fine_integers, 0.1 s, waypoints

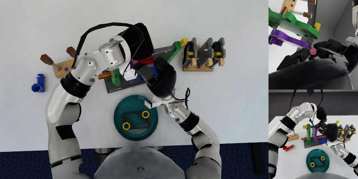R 325 -4 215, 69 71 -14, -5 24 97, 14, tips -11 72 123, -11 94 121, -48 41 56. L 365 10 217, 28 19 -94, 23 -97 -12, 28, tips 9 58 124, 10 95 131, 47 35 55. Camera 155 15 692, 20 -1 -98, -3 -100 1
32520,-422,21454,5595,19114,15339,1384,-1119,7155,12267,-1136,9352,12058,-4825,4090,5577,36541,995,21672,-29314,-3070,-4537,2800,870,5842,12387,992,9451,13063,4699,3512,5500

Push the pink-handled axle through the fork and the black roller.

32855,-433,21358,5649,19154,15428,0,-1122,7140,12270,-1151,9401,12074,-4824,4090,5575,36556,1013,21675,-29306,-2976,-4471,319,869,5853,12381,1006,9513,13079,4699,3512,5498
